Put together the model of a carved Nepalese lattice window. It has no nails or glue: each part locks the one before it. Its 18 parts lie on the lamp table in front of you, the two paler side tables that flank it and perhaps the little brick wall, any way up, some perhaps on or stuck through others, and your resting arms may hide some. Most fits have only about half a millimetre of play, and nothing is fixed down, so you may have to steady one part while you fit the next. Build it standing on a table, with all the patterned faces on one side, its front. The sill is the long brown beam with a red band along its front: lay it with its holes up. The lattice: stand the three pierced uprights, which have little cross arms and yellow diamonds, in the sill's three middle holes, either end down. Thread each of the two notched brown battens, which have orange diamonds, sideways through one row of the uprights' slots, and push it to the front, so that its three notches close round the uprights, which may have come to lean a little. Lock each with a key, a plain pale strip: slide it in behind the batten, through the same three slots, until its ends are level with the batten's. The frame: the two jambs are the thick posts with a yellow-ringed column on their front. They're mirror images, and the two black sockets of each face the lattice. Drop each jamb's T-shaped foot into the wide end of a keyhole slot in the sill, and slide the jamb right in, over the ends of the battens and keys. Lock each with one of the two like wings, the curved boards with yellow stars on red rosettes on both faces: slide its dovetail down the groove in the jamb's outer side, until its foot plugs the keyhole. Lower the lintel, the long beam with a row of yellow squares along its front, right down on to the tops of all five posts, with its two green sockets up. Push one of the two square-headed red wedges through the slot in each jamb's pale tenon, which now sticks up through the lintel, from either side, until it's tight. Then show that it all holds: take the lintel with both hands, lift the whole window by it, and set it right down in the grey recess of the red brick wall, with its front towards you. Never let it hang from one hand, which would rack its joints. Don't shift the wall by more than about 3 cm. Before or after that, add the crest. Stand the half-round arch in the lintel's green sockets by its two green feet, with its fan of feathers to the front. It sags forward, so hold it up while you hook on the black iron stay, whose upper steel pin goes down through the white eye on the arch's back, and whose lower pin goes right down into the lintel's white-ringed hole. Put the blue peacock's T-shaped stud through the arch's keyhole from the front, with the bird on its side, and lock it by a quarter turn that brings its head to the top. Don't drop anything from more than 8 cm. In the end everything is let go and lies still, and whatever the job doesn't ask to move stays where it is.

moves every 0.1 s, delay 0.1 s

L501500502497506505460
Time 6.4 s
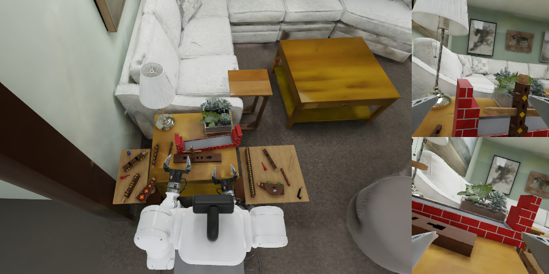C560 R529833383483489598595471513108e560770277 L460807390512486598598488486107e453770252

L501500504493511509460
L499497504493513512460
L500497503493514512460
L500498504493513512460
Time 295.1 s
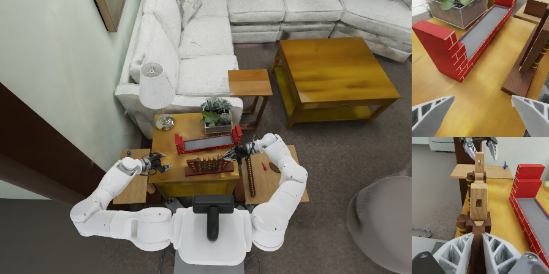C560 R528807385414549490489500599014e597728325 L443812384558568545562500422069e390718284

R500503499
R500503499
R500503498
R500503498
R500503498
R500503499
R500503499
R500503499500499499514
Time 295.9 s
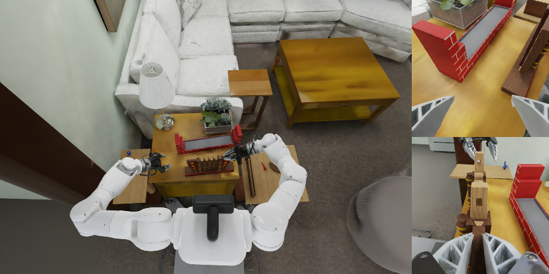C560 R528807385413549491489500599014e596728325 L443812384558568545562500422069e390718284

R500502498500499499508
R500500499
R500499500
R511494501
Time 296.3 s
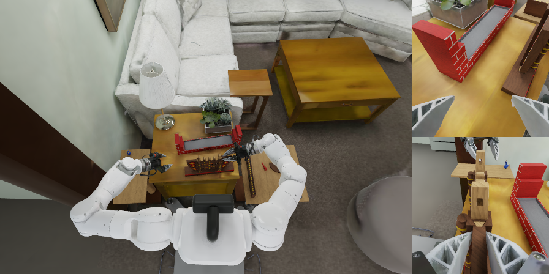C560 R528807385414550490488500599022e596728325 L443812384558568545562500422069e390718284

R520489502
R528480504502498499512
R531473503504495497512
R523470501508491494507
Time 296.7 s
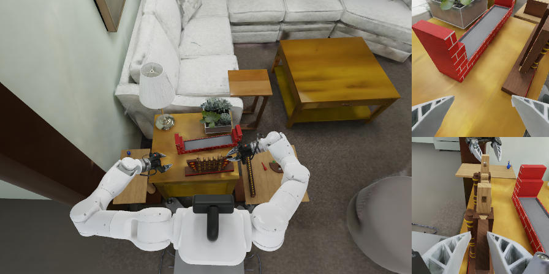C560 R536802384415551487485500599030e599725324 L443812384558568545562500422069e390718284

R513471497510487492500
R509473495511485492500
R510474495511485492500
R513479496510485492500e505471504
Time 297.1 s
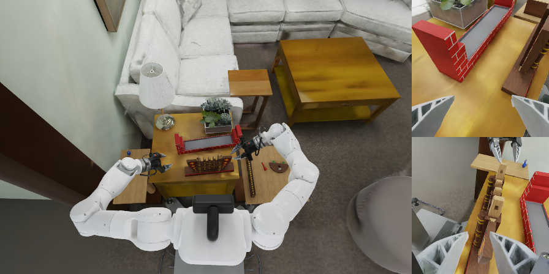C560 R541792382424562479466490594034e604716324 L443812384558568545562500422069e390718284

R515482498510484492500e502472505
R517484503511485491500
R516487503511485492500
R519494500510485492500
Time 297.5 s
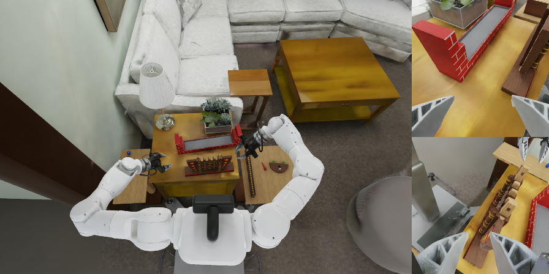C560 R547787380438574473444483581034e605707325 L443812384558568545562500422069e390718284

R519498502510485492500
R519503503510485491500e499482503
R519506503510485491500e499482503
R519507506510485491500
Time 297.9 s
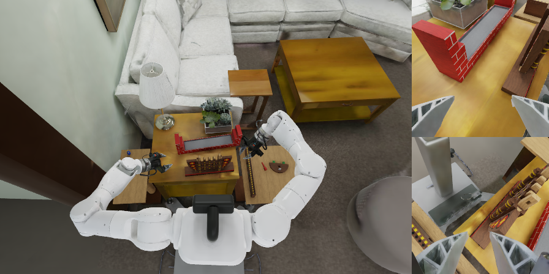C560 R555788380454584472426481564034e605702326 L443812384558568545562500422069e390718284

R517511507510485492500
R517520505509485492500
R516524504509485492500
R515530504509485492500
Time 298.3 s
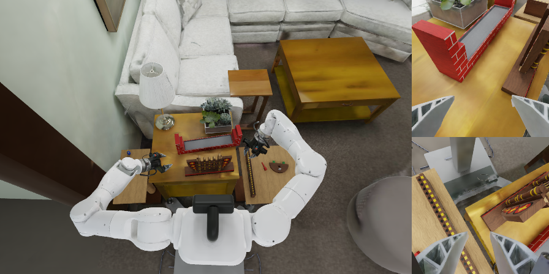C560 R564794383471593477412483544034e605701326 L443812384558568545562500422069e390718284

R513532505508486493500
R508523501504491496500e498506501
R504524500504492496500
R507530505506490494500
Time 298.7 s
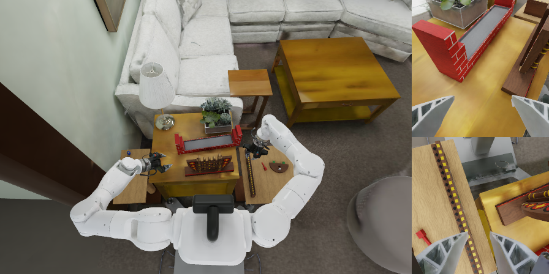C560 R569805385483597483404488527034e604704326 L443812384558568545562500422069e390718284

R505531503505490495500
R504533502504491496500
R503535503505491495500
R503536501504491495500
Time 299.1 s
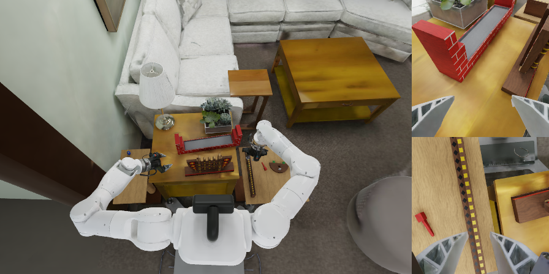C560 R572817388493599491401494512034e603709327 L443812384558568545562500422069e390718284

R500524499502494497500e493504505
R500520500502496498500e492500506
R501516506503495497500
R500515505503495498500
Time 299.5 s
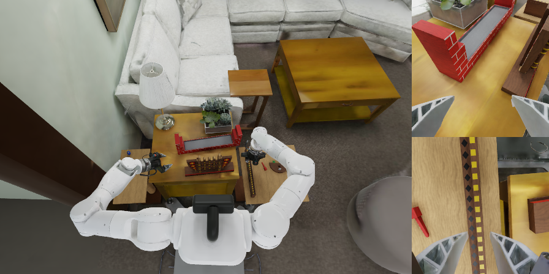C560 R573828389498600495400498504034e600713328 L443812384558568545562500422069e390718284

R499515501502496498500
R501513499501498498500
R500511500500498499500e493498506
R501509501500498499500e493496506
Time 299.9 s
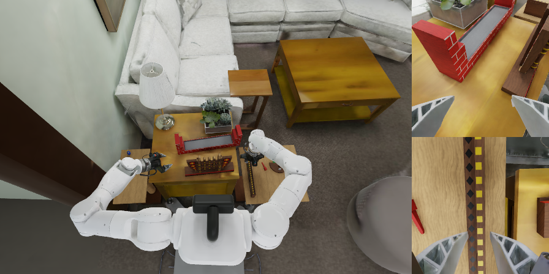C560 R573833390500600497400500499034e599715329 L443812384558568545562500422069e390718284

R501504504
R499503504502499499500
R501505502501498499500
R500506499500498499500
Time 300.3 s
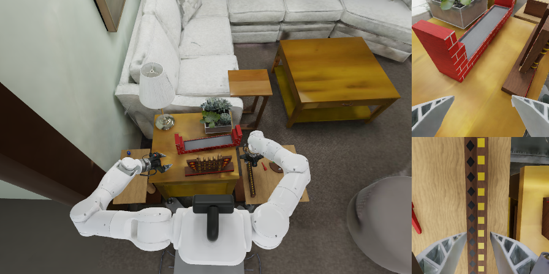C560 R573835391502600499400502497034e597714330 L443812384558568545562500422069e390718284

R501505500e495495505
R500503500e496494504
R500498504
R499498503
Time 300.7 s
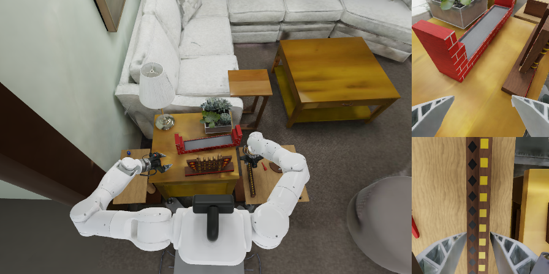C560 R573837390502600498400502496034e595714332 L443812384558568545562500422069e390718284

hold
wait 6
R501508501501500500500
R502516501
R502520498
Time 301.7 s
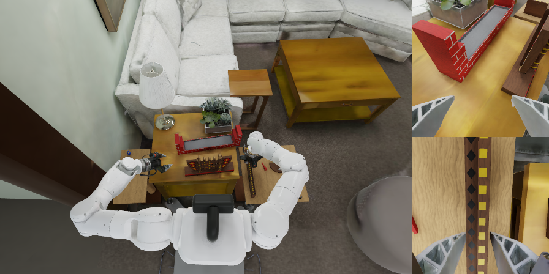C560 R573838392502600500400502496034e595715332 L443812384558568545562500422069e390718284

R501519497
R500517497
R500516497
R500510498500499500467
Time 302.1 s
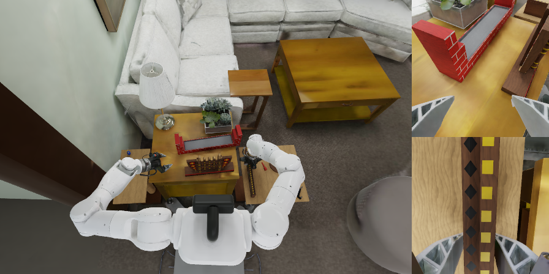C560 R574845391502600500400502496034e592719332 L443812384558568545562500422069e390718284

R500504498500499500467e497498502
R501501499500500500479e498496502
R501501499500500500479
R501501499500500500479
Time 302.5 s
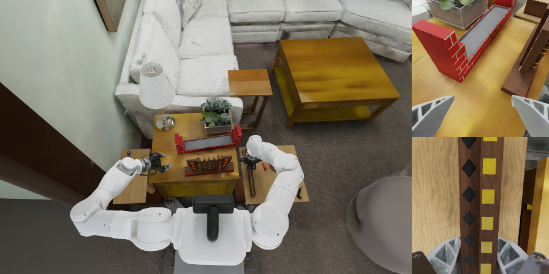C560 R573846391502600501400502496022e591719333 L443812384558568545562500422069e390718284

R501497499
R501492499
R502480500
R502470501
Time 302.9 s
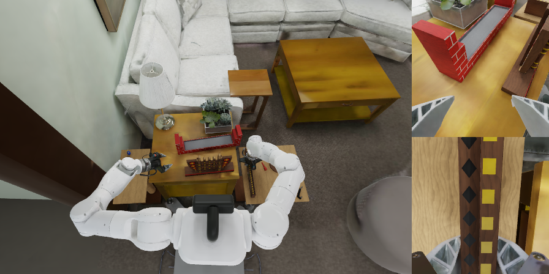C560 R573844390502600500400502495022e592717333 L443812384558568545562500422069e390718284

R502478503
R501490504
R502498501e498496502
hold
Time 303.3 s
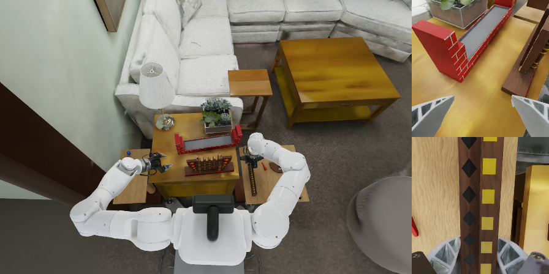C560 R574838390502600500400502496022e595713332 L443812384558568545562500422069e390718284

R500498502
R498499503
hold
hold
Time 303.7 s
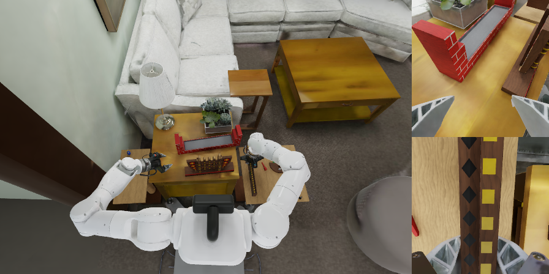C560 R574838391502600501400502496022e595712332 L443812384558568545562500422069e390718284

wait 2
R490480502503504503490 L516486503496501497508
R480461504506508506490 L532472506491502493508
R476449509508510509490 L542460512492504491505
R479448510508510509490 L540460513492504491500
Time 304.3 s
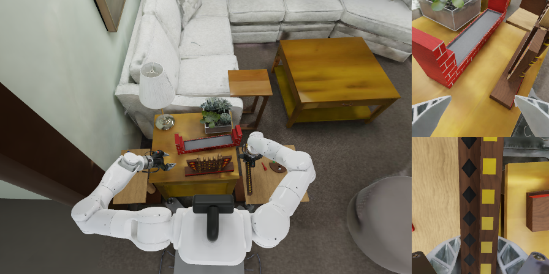C560 R567829391496600505400496503022e600707330 L451806384562569537560489421076e391720286

R479448509508510509490 L540460512492503491500
R477448510509510509490 L539460513492503491500
R476449509509511510490 L540461511491503491500
R475450508509511510490 L539461512492503491500
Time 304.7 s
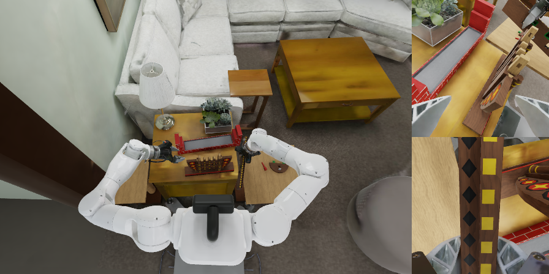C560 R557809394486597518403483516022e608699323 L467792386572565524554470421077e394724294

R474451509509512510490 L539460512492503491500
R472452509510512510490 L539461512491503491500
R472453508510511510490 L540462511491504491500
R471454507509511510490 L540463510491504492500
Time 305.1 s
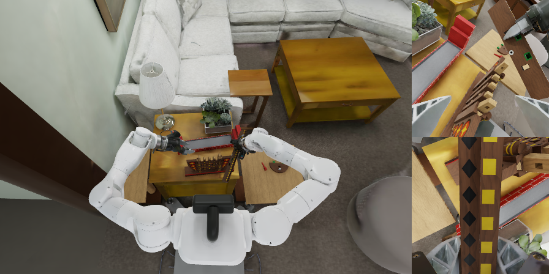C560 R546791398477591534411467530022e613695317 L483777389580558512545452425077e401727306

R471456508510512511490 L539462510491503492500
R470458508510511511490e504503495 L540462509491503491500
R470462506509511510490e501505499 L539463509490503491500
R470466505509511510490 L539464508490503492500
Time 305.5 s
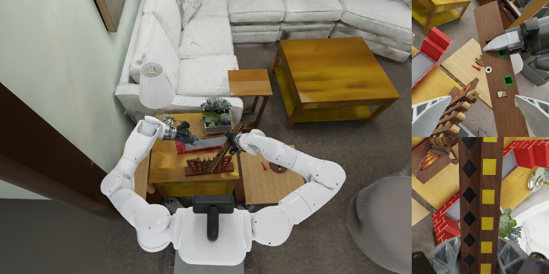C560 R535773402472581551423449538022e615695315 L499763392587549500535437431077e409727317

R475478501506507508490 L523478506495502495500
R482485500504504505490 L507492503e501487507
R488490501503503504490 L499500502e496487502
R489491501502502503490 L497502502
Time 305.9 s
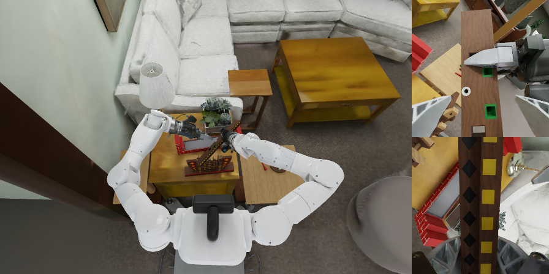C560 R527765404471574561433439542022e613695316 L508755393590543494529430435077e414725324

R492493501502502502490 L498500501
R493493501502502502490
R494493501 Le496489501
R494493502502501502490 Le496487502
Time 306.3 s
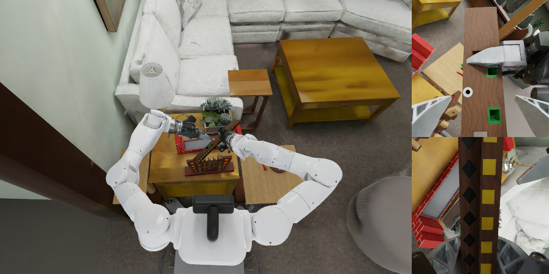C560 R524763404471572563436436543022e613696318 L507755393590543494529430435077e414723324

R495493502502502502490 L497502501
R494494501
R495495500
R497497501 Le498492501
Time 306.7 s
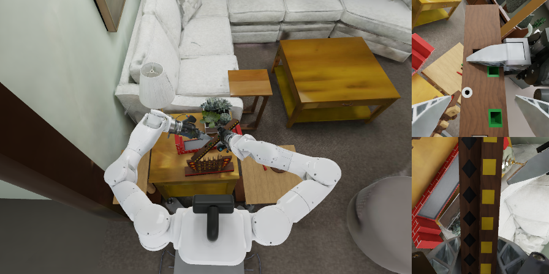C560 R523761404471570565438435543022e612696318 L507756393590544494530430435077e413720324

R499497501 Le498492501
R499496501 L498502501
R499496501
R499497501
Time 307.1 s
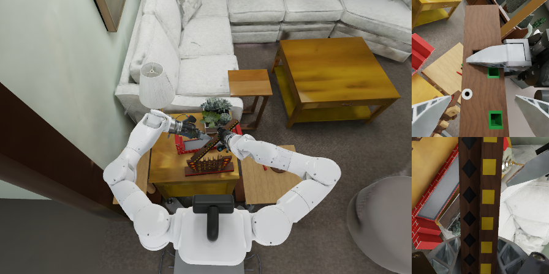C560 R522761404471570565438435543022e612696319 L507756393590544494530430435077e412718325

R499497501
R499497501
R499497501
R499497501
R499497501
R500498501
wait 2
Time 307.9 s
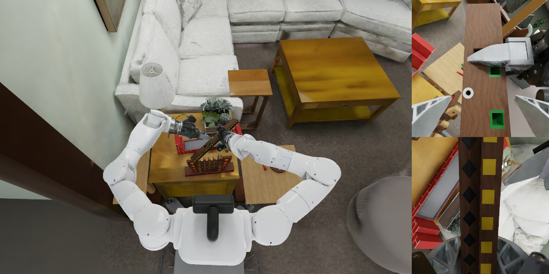C560 R522760405471570565438434543022e612696319 L507756393590544494530430435077e412718325

hold
L507503499
L513506497
L514505495
L511504496
L510503498e500493502
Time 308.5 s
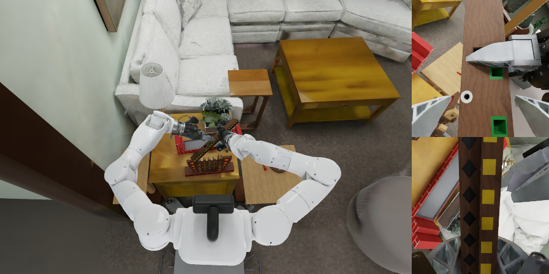C560 R522760405471570565438434543022e612696319 L510758393590544495530430435077e413719325

L510503498e500491503
L504504498
L505502499
L507502499
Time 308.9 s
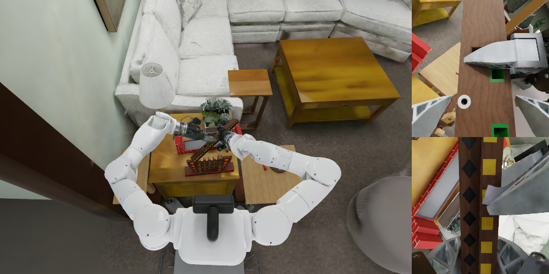C560 R522760405471570565438434543022e612696319 L513759393590544495530430435077e413717326

L509503498
L507503498e501493503
L505501498500500499460e500492502
L500502499500500501460
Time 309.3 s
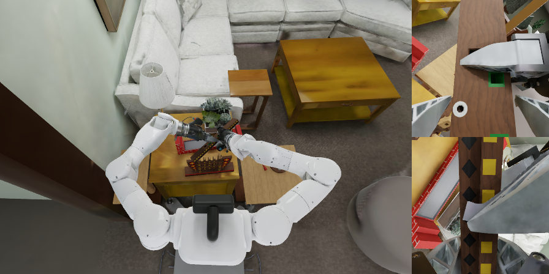C560 R522760405471570565438434543022e612696319 L516759392590543495530430435070e414717327

L500501499500500501460
L500501499500500501460
L500501499500500500460
L500501499500500500460
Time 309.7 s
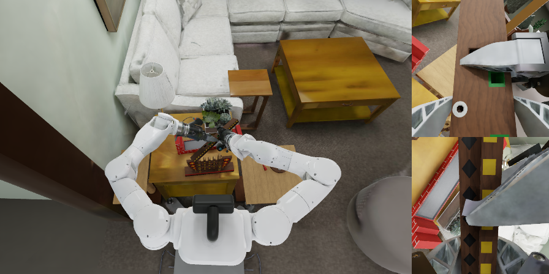C560 R522760405471570565438434542022e612696318 L516759392590543495530430435063e414716327

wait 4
R500500500501500500514
R500500500501500501512
R500501500500500501509
R500503498 L501498500
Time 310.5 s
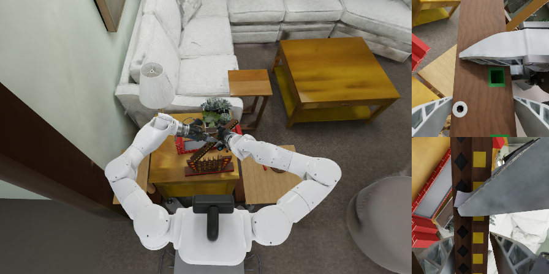C560 R522759405470569566438433542033e612696318 L516760392590544495531430435063e414716326

R500503498 L501498500
R500503498 L501498500
R500503498 L501498500
R500503498 L501498500
R502497492 L501498500
R505490487
R511483481498502501500
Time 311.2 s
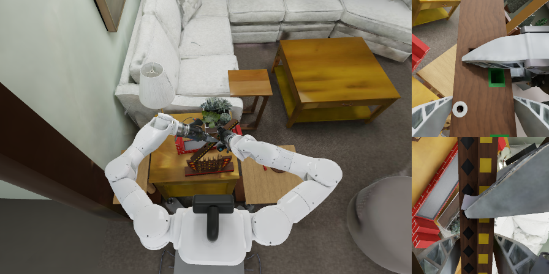C560 R523759403470570565438434542033e613695317 L516760392590544495530430435063e414716327

R517482476496503503500
R518496483493506507500 Le501491503
R519512493489508510500 Le500489503
R521524494486510510500 L497501502
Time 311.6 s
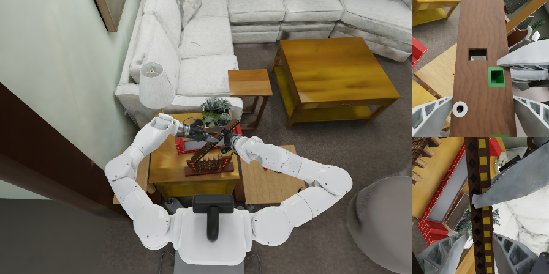C560 R527755395467572561446433550033e618694309 L517760391590543494530430436063e414715327

R524528495485511510500 L497498504
R523529494485511510500 L496503501505503504490
R523529493486511509500 L495509497510507509490
R522529492487511509500 L495510496512508510490
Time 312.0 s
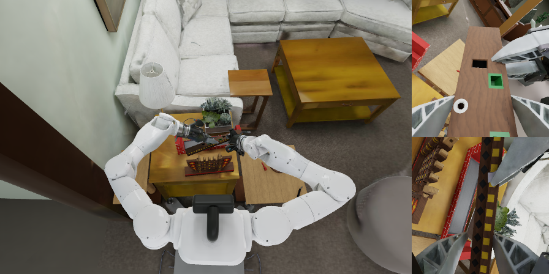C560 R534763394463577552464437569034e621697304 L516763391587548493531434431063e414712328

R521528492487512510500 L496510496512508509490
R522528492487512510500 L496512495512508510490
R522528492488512510500 L495512494511508510490e499485501
R521528493488513510500 L495512494511508510490e499486501
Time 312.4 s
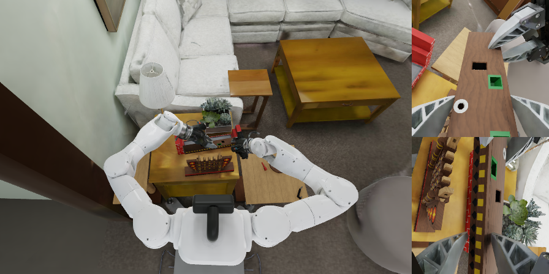C560 R541772391458579545485446583033e623699300 L514768388579561493530451418063e414709328

R521529492488513510500 L494515495512508511490
R521528492490512510500 L495515494512508511490
R521529491490513510500 L495515493511508511490
R522530491490514510500 L495514493511508510490
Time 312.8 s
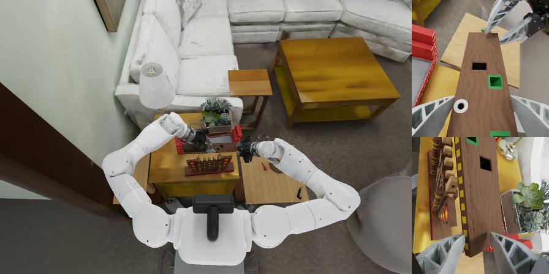C560 R548782388453578541508458590033e624701295 L512774386568573495525471408063e414704329

R522529492490513510500 L495515493512508510490
R523529492491514510500 L495516492511508511490
R522530491491514510500 L495514493511508511490
R522531489491514511500 L496519495510507509490
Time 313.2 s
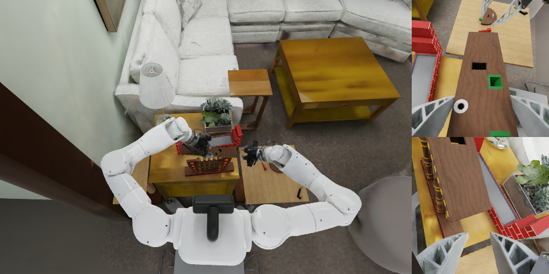C560 R555792386449575541532472591033e625703291 L510780383556583501517490402063e414702328

R523531490492514510500 L497524495507506507490
R522530490493513509500 L497521496503503504490
R518526491494511508500 L496516497
R515522492495509506500 L497510498
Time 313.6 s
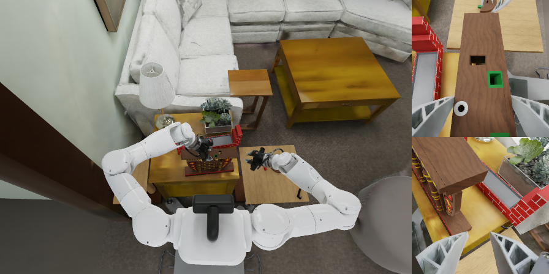C560 R563802384445571544551487585033e626704289 L510786383551586505511499401063e414702329

R508513494497505503500 L496508498
R506511494498504503500 L496507498
R506510496498505504500 L497506498
R508513495497505502500 L497506498
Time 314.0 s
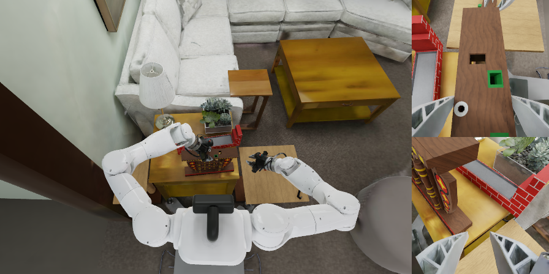C560 R567807382444569546559493580033e626705288 L510786383551586505511500401063e414702329

R505510496498504502500 L497506498
R503507496499503502500 L497506498
R503507496499502502500 L497506498
R503507497499502502500 L497505498
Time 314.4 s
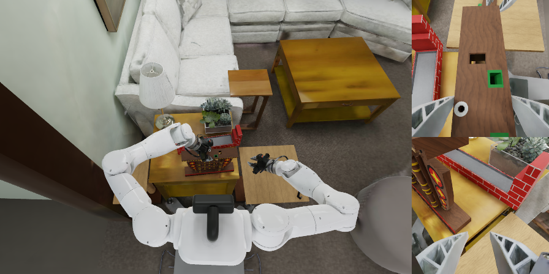C560 R569809381445568548564497577033e626706288 L509787382551586505511500401063e414703329

R503508496498502502500 L498503499
R502507496498502502500
R501505497
R499504497
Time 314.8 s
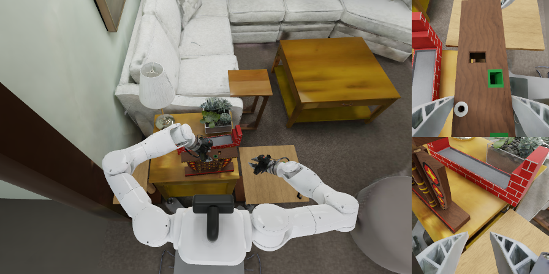C560 R571811381445567549566499575033e626706288 L509788382550586505511499401063e414703329

R498502498
R498502498
R498502498
R498502498
R498502498
R498502498
R498501499
hold
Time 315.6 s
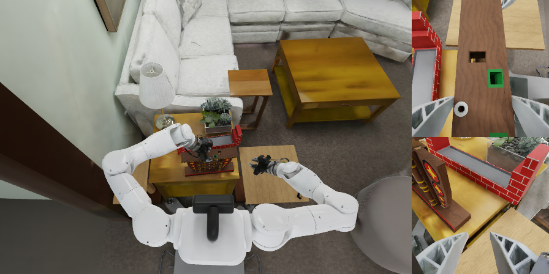C560 R570812380445567549566500575033e626706288 L509788382550587505511499401063e414703329

hold
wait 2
L502499500501500499490
L503498499
L503498499
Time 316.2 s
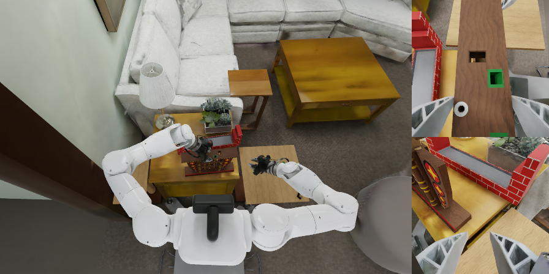C560 R570812380445567549566500575033e626707288 L509788382550586505511500401063e414703329

L503498500
L502501501
L502503501
L501505501
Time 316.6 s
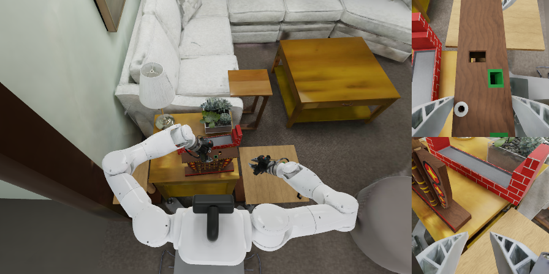C560 R570812380445567549566500575033e626707288 L510788382550586506511500401063e414703329

L500507500
L500506500
L500507499
L501507500
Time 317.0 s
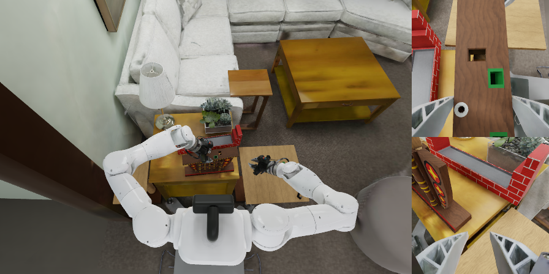C560 R570812380445567549566500575033e626707288 L509791382551586506511500401063e414704329

L501507499
L500500500
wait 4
L501500500
L501499500500500502490
L501498500500500503490
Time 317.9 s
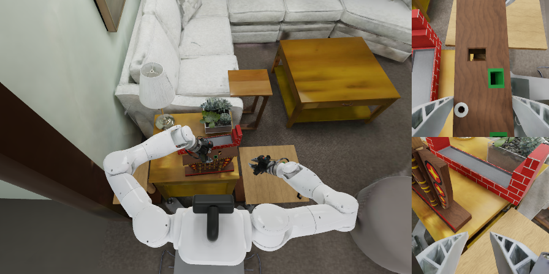C560 R570812380445567549566500575033e626707288 L509791382550586506511500401063e415704329

L502497500500501503490
L503496500500501503490
L504495500500501504490
L504495500500501504490
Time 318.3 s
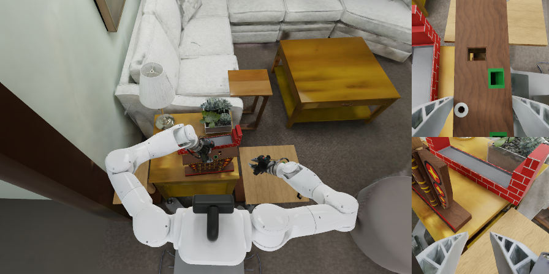C560 R570812380445567549566500575033e626707288 L510791382546589505511500401063e417703331

L505495500500501504490
L504496501
L504497501
L503496502
